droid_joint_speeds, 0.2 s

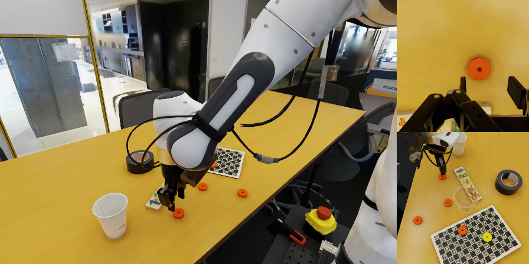R joints 3 6 15 -139 -6 146 8, 461 151 59, -1 -2 -100, -25 97 -2, 55. Camera 106 463 527, 60 -68 -43, -74 -67 2

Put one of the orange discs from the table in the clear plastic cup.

[0.00, 0.04, -0.02, -0.04, -0.02, 0.07, 0.00, 0.36]
